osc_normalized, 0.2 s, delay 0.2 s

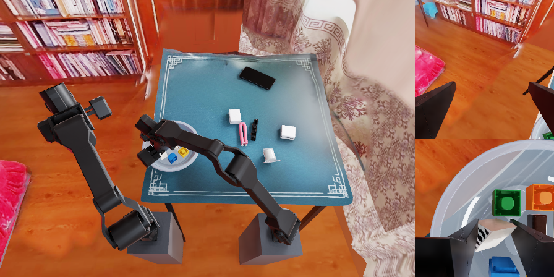R 308 219 32, 26 25 -93, 71 -70 1, 37. L 294 435 284, 62 43 -65, 56 -83 -2, 86. Camera -146 33 920, 50 0 -87, 1 -100 1

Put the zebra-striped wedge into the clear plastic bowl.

[-0.007, -0.001, 0.002, -0.001, -0.005, -0.001, -0.30, 0.000, 0.000, 0.000, 0.000, 0.000, 0.000, -1.00]
